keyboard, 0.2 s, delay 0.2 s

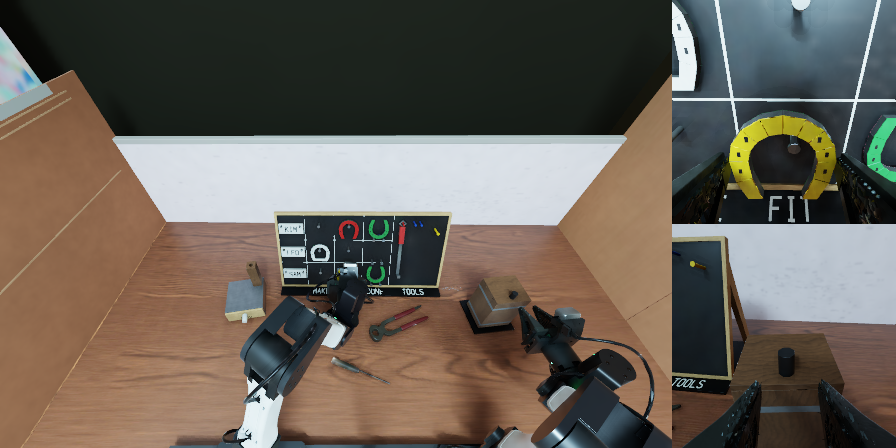R 474 660 324, -10 9 99, 100 1 10, 35. L 19 756 492, 1 36 93, 100 2 -1, 61. Camera 849, -1 72 70, 100 2 0

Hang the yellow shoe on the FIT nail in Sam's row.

L> d2 f15 w8 x40
